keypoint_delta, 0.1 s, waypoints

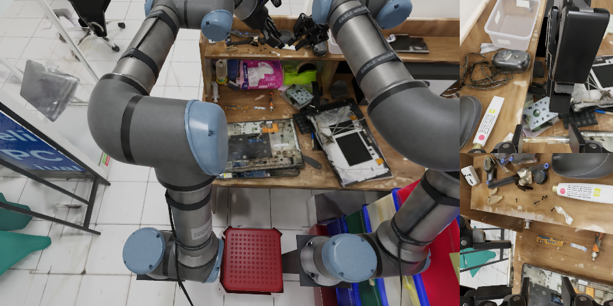R 215 578 697, -60 80 1, 80 60 9, 35. L 163 568 706, 68 73 8, 11 0 -99, 49. Camera 908, -1 90 44, 100 1 0

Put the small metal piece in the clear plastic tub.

R506478521484473478466479477 L507500496500495541509496461
